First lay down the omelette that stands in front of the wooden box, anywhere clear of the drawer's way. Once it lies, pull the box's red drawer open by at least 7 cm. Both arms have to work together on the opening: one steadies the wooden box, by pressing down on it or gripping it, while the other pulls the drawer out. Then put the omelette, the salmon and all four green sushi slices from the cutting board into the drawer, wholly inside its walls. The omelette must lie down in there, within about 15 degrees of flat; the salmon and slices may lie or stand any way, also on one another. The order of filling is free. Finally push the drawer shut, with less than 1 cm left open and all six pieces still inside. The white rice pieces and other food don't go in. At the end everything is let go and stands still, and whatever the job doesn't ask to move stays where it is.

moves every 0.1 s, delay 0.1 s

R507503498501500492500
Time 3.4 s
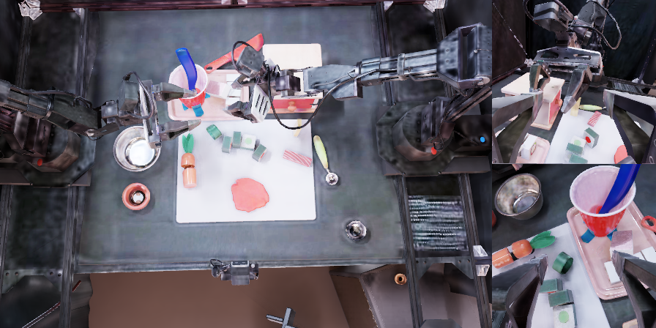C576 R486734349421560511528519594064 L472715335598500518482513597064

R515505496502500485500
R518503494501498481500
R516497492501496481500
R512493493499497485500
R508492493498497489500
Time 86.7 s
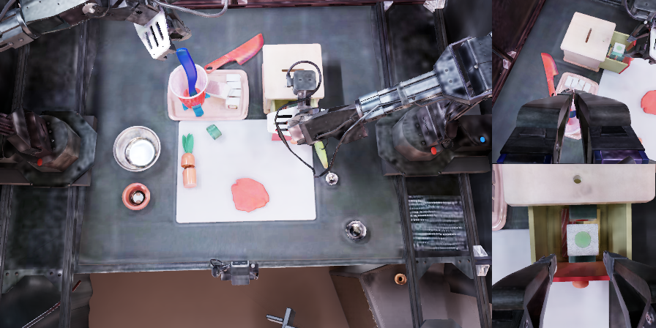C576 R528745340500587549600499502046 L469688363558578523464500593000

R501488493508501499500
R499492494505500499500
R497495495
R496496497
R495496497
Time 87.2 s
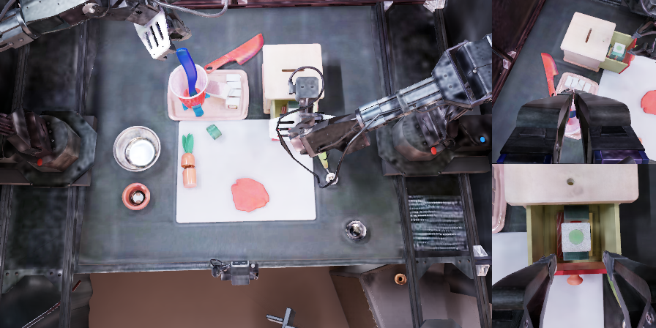C576 R529743339502584554600496502046 L469688363558578523464500593000

R496497497
R496497497
R497497497
R498498498
hold
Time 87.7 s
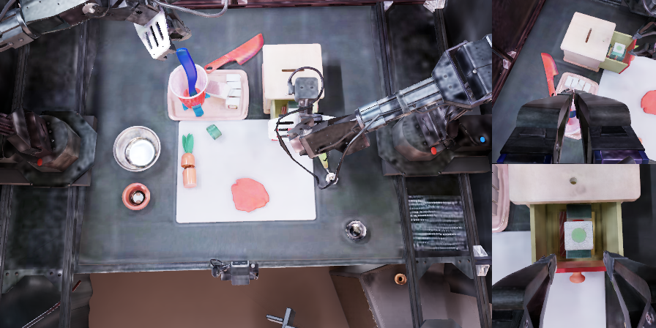C576 R528742338501584554600498502046 L469688363558578523464500593000

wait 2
R498501485501500501500
R496503471502500501500
R496504466
R502516477503499499500
R507529489504500498500
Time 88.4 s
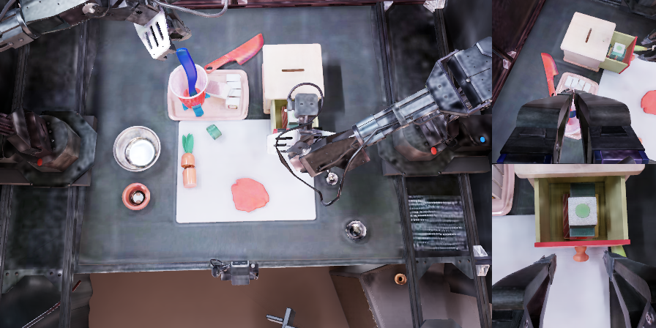C576 R527744328499582557600500502046 L469688363558578523464500593000

R508534501503501497500
R508536510503502496500
R506522519501501498500
R505508526
R505501531
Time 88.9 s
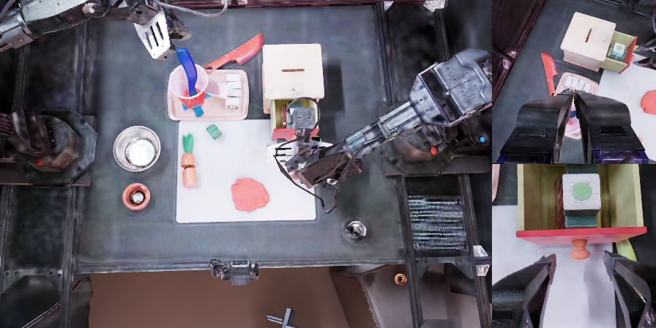C576 R528755331501581559600498501046 L469688363558578523464500593000

R505498533
R506498534
R507499537
R507498536
R507499536
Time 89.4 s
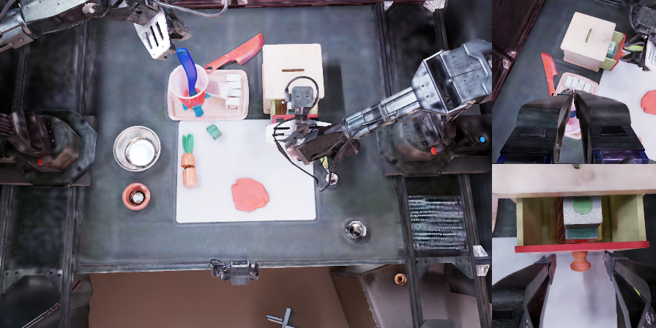C576 R528755344501581559600498501046 L469688363558578523464500593000

R506499532
R506499529
R506499522
R506499518
R503498510499500501500
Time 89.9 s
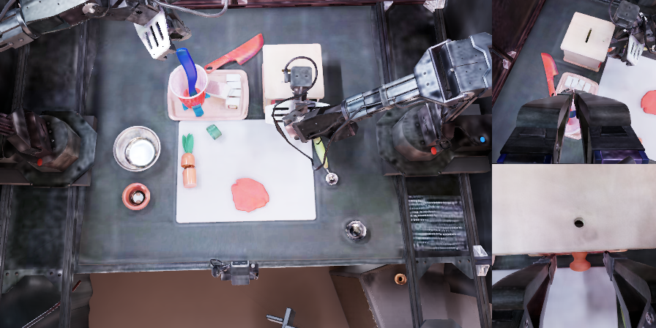C576 R528755354501581559600498501046 L469688363558578523464500593000

R500497505499499502500
R499489491500498501506
R499481480500498501506
R497469473499497501511
R494461472499497503508
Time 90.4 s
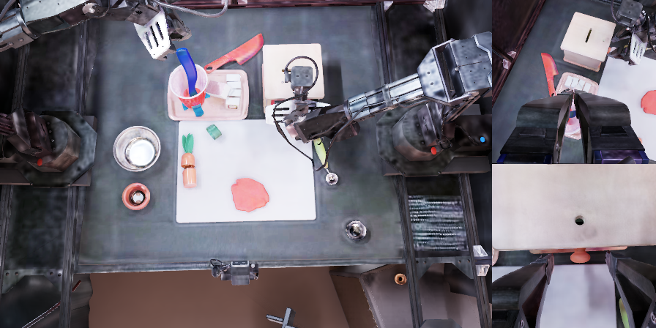C576 R527750349499581558600499503055 L469688363558578523464500593000

R501463481499500501509
R507468489500503498505
R507480496500503498500
R504489499
R501495500
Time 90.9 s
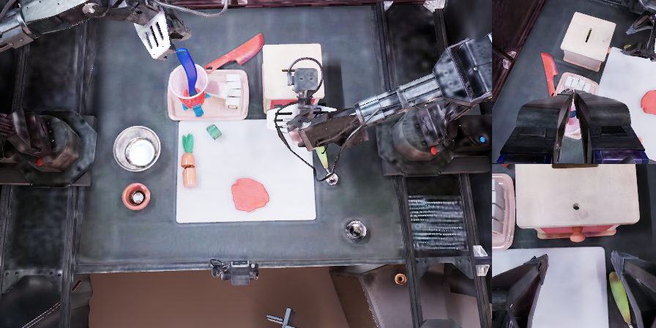C576 R528740344501581559600498501063 L469688363558578523464500593000

R501497500
R500497499
R500497500
R500497500
hold
hold
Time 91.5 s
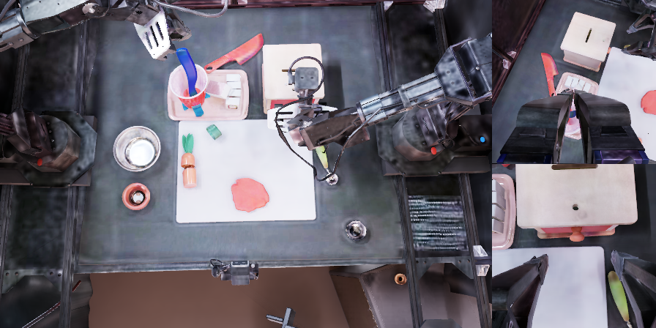C576 R528739344500581558600499501063 L469688363558578523464500593000

hold
hold
hold
hold
hold
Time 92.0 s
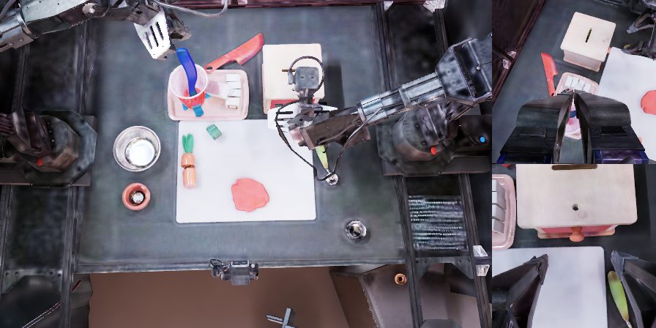C576 R528739344500581558600499501063 L469688363558578523464500593000

hold
hold
hold
hold
hold
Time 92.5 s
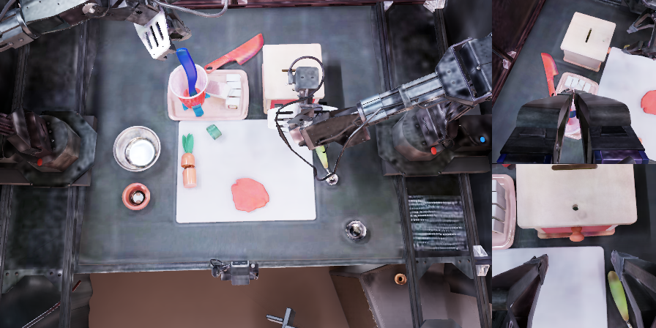C576 R528739344500581558600499501063 L469688363558578523464500593000

hold
hold
hold
hold
hold
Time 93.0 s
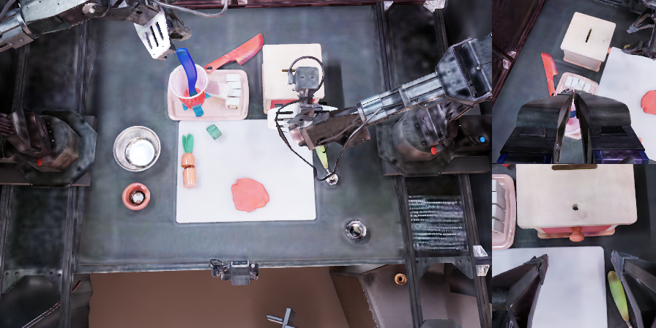C576 R528739344500581558600499501063 L469688363558578523464500593000

done
